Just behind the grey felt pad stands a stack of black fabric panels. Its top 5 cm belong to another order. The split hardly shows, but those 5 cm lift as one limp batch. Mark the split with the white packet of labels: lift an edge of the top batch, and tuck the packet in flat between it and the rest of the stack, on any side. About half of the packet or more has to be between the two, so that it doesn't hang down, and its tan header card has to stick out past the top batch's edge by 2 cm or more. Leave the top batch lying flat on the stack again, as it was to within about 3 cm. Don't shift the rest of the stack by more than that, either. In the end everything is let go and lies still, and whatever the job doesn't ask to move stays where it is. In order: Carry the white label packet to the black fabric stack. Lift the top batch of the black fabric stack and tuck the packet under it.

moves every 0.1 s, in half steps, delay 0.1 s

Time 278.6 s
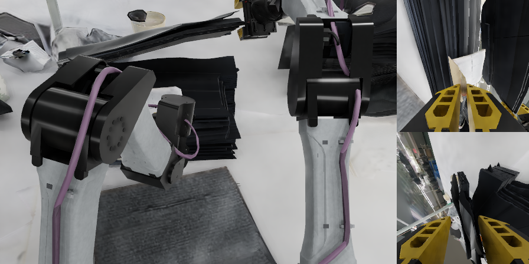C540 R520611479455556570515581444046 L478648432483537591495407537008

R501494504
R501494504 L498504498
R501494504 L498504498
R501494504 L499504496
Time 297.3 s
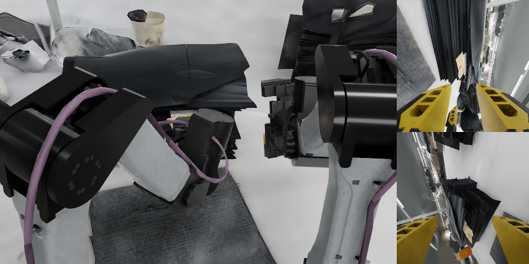C540 R533641435473539588511592463094 L492640413486537592497407536042

R502482500
R502492500
hold
hold
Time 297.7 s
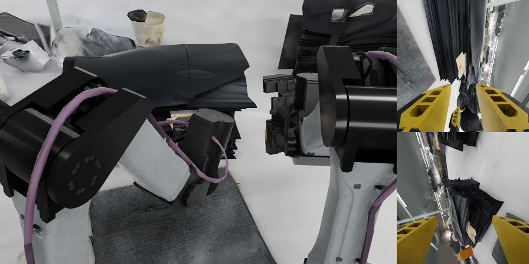C540 R534638435473537589511593464094 L492640413486537592497407536042

hold
hold
hold
hold
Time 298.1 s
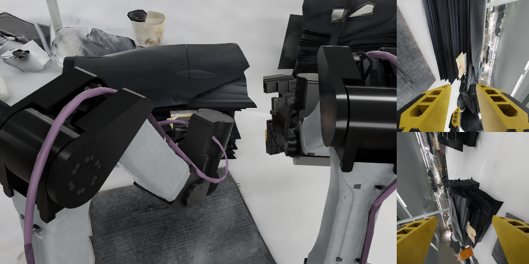C540 R534638435473537589511593464094 L492640413486537592497407536042

hold
hold
hold
hold
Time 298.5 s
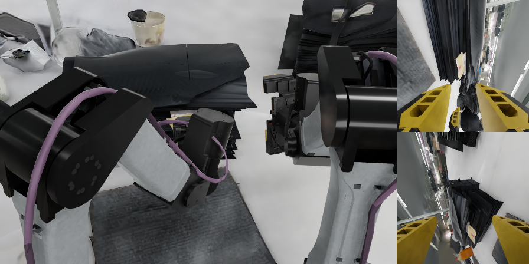C540 R534638435473537589511593464094 L492640413486536592497407536042

hold
hold
hold
hold
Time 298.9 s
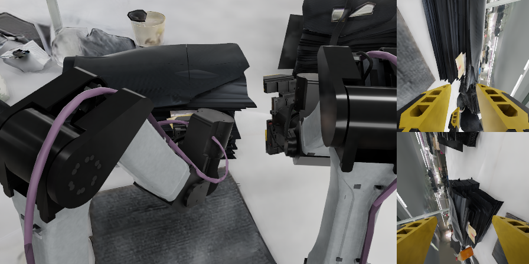C540 R534638435473537589511593464094 L491640413486536592497407536042

done
